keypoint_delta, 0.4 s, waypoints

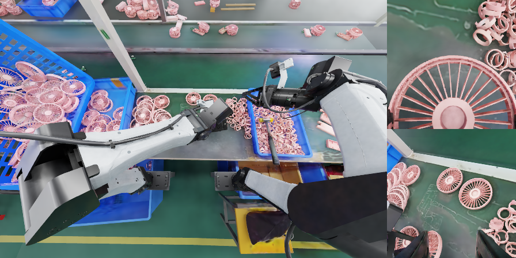R 210 340 269, -66 52 54, 75 45 49, 38. L 91 472 205, 34 84 43, 92 -39 1, 88. Camera 554, 0 94 35, 100 0 0

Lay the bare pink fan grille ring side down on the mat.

R504482501522539493539530491 L529543490384540531449459530
